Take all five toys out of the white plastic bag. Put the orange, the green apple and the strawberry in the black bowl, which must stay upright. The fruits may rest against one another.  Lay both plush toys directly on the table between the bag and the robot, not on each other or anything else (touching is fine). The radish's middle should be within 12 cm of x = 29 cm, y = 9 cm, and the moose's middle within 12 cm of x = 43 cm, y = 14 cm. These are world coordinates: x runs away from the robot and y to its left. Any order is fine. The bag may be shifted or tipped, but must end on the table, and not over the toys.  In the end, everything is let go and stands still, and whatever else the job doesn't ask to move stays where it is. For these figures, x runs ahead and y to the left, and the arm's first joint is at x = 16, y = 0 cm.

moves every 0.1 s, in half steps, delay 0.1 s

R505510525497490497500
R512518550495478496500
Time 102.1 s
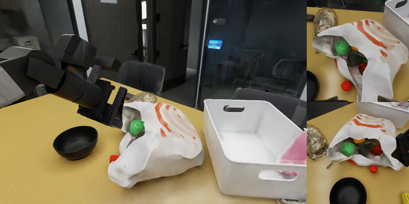C527 R467571353539568562585500447073

R517528572492470493500
R521542588487462494500
R518554591485458495500
R511550591485456495500
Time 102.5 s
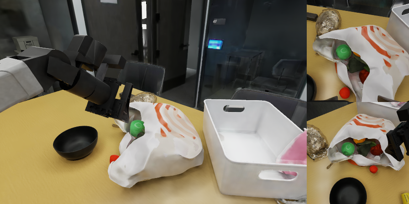C527 R470572362535568564589496455073

R509544591487454494500
R509542593489454495500
R507546590489454495500
R507552590487454494500
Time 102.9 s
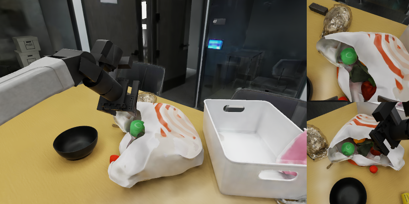C527 R474577374526570567596491473073

R504554583485456495500
R499554571484460497500
R494554553484464499500
R486554525482474503500
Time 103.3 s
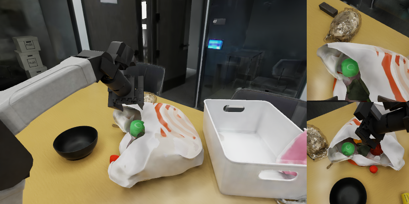C527 R477579387519569570598486488073

R484556518479478506500
R483556516479480506500
R484558518481480507500
R481564513479480508500
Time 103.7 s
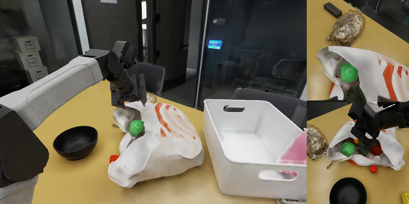C527 R479579393515569571598482497073

R480564511478482510500
R482560511479482508500
R482560511479484508500
R481560509478484510500
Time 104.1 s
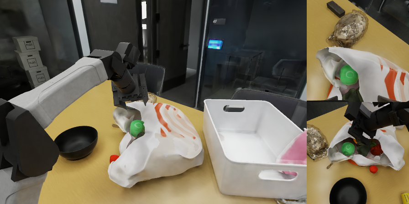C527 R479580395512570571598481502073

R480560502480486511500
R478560495480488511500
R476560490480490511500
R477558493482492511500
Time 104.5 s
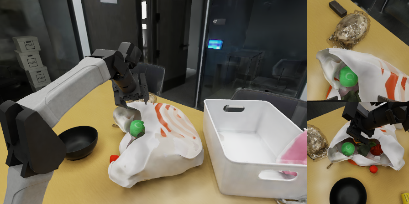C527 R480581397511570571598480505073

R477558493482492511500
R480556492482494511500
R485552493484496510500
R494538494487498507500
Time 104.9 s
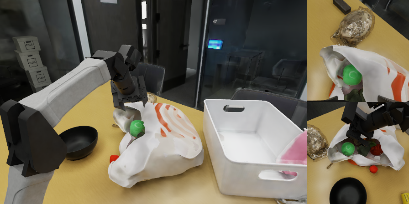C527 R477584397507573568598483509073

R499516497495500503500
hold
R501486503
R501486503
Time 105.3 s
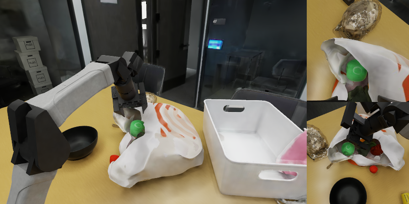C527 R477590396504577563599487510073

R501486503
R501488503
R501488503
R501488503
R501488503
R501488503
R504488501
R502508521
R500530542
R497548558
R499566569
R508584569498502499500
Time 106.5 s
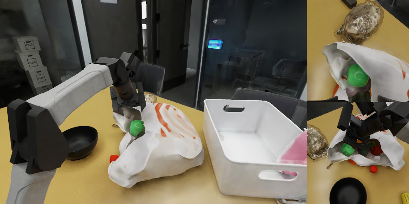C527 R474591400503575566598485512073

R516598564495504503500
R519586548493506502500
R518572535496508501500
R518560529498508499500
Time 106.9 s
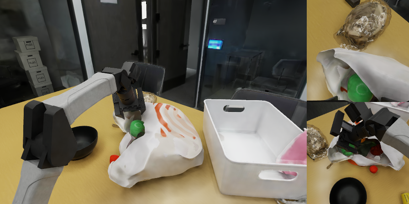C527 R474601408501576565598486515073

R517554526499508497500
R516556524498508499500
R515556519496508499500
R516554517496506501500
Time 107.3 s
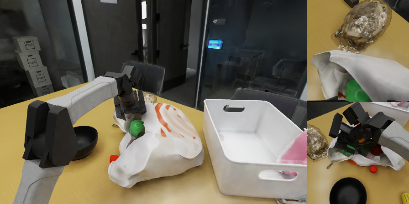C527 R474604411502574567598485514073

R515554513494506500500
R515556513494506500500
R515560511493506502500
R514562509491506501500
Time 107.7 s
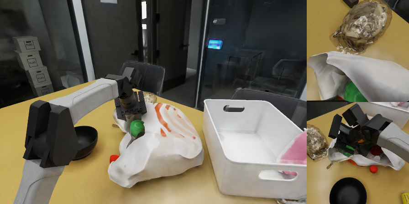C527 R475606412502574568598485514073

R512556508491506501500
R513552506491506501500
R511546504493506502500
R511544504493506502500
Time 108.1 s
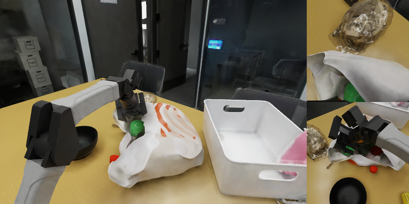C527 R475608413502574567598485514073

R511544504493506502500
R511540504493506502500
R510538503493506502500
R508526500494506500500
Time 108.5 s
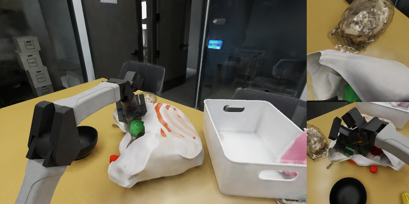C527 R475611413502575566598486513073

R506510500
R504494499
R502490501
R500490500
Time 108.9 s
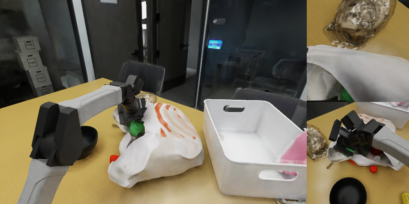C527 R476615413503577564598486511073

R499490502
R499490502
R499490502
R499490502
R499490502
R499490502
R500492500
R498496499
hold
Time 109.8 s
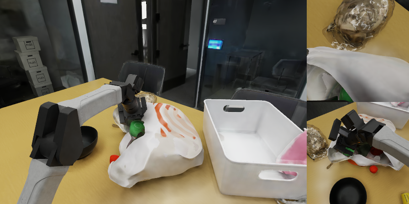C527 R477614413504576565598486511073

hold
R499498497500498500495
R499498497500498500495
R498498499500498500491
R499498497500500500491
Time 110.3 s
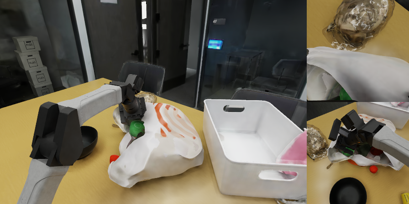C527 R477614413504576565598486511066

R499498497500500500491
R499500497500500500491
R499500497500500500491
R499498497500500500495
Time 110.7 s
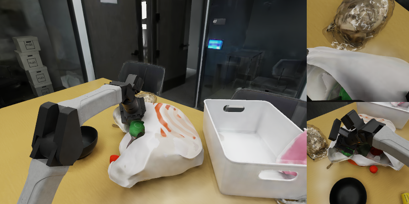C527 R477614413504576565598486511059

R499500497500500500491
R499500497500500500495
R499500497500500500495
R499470496504498501495
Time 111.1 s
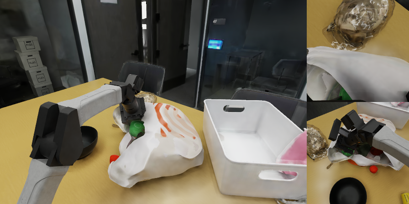C527 R477614413504576564598486511058

R500440494510498501506
R495412488512498502500
R491386482516498501500
R481370475516498501500
R473368466514498502500
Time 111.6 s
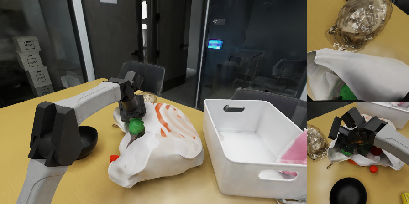C527 R476608413504575566598485511058

R464378460510498503500
R457392455505498506500
R463430463500498508500
R470460476498498508500
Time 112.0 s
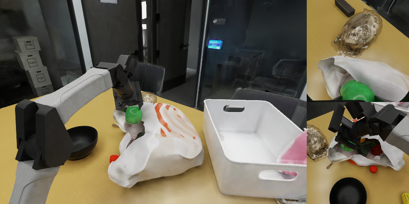C527 R474593409506571570598482510058

R478482483496498507500
R484492485496498507500
R487488490498498506500
R488484492
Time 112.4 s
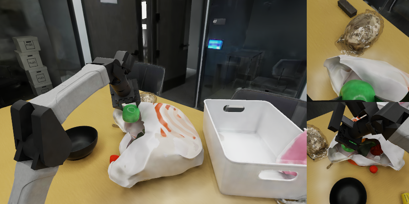C527 R471589407505572569598484511058

R489486496
R492492498
R494496498
R496496499
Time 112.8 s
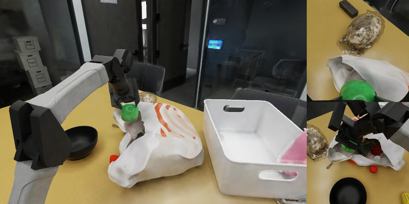C527 R470588406503572569598485511058

R499496502
hold
hold
hold
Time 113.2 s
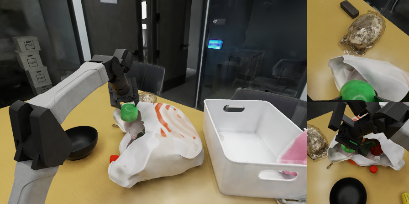C527 R470587406502572569598486511058

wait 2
R475502494501508503500
R447506488501516504500
R426506483500522506500
R426496489503528503500
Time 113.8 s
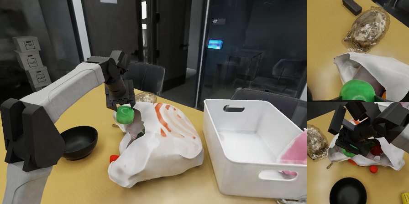C527 R463589403501575567599490510058

R436492497508532500500
R447500494506536500500
R450506491504538501500
R450508491504540501500
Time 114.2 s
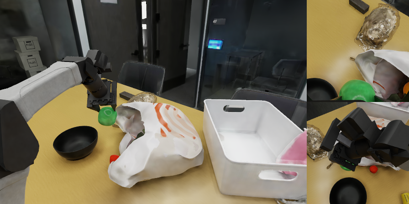C527 R448588400504575566600494501058

R449510490503540503500
R445510487503540503500
R447514490505540504500
R447520488505542504500
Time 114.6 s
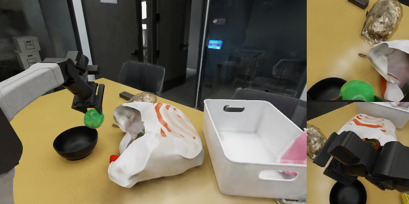C527 R435589398510576564599497488058

R453536490503542503500
R461550492503540503500
R478562497504532501500
R493562502507524498500
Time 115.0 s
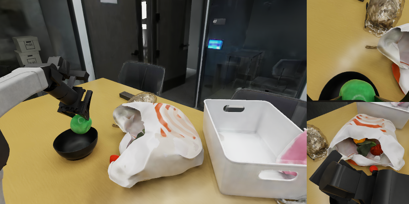C527 R423595394516578560597500475058

R503552509509518497500
R510528516512514495500
R511518518514510494500
R511516518513508493500
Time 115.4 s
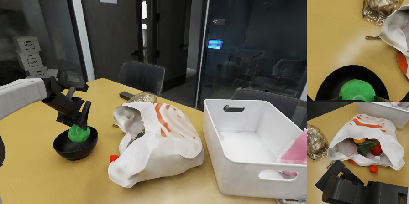C527 R421603393519579558595500469058

R513522512510506495500
R511526512508506494500
R512526510506506494500
R512524508506506494500
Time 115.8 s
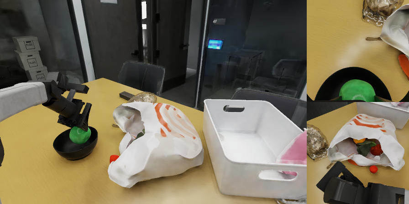C527 R421606394519578559595501468058

R512522510508506494500
R512524508506506494500
R511518505506504495500
R510510507506504494500
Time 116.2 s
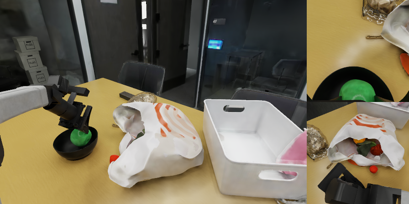C527 R421609394520578559595501468058

R510508507506504494500
R511508505506504495500
R511508504504504495500
R511510504504504495500
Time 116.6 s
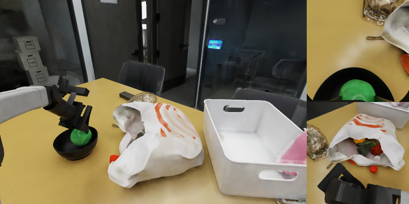C527 R421609394520577560595501468058

R512508502504504495500
R510504503503504497500
R508498502
R503492503
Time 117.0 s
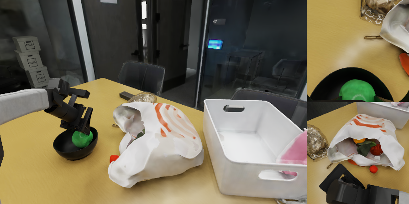C527 R422611394522577560594499467058

R502494501
hold
hold
hold
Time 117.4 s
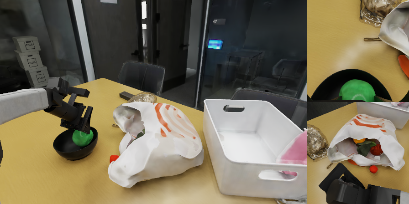C527 R422609395523576562594500466058

hold
R500502500498500499516
R500502500498500499516
R500502500500500500511
hold
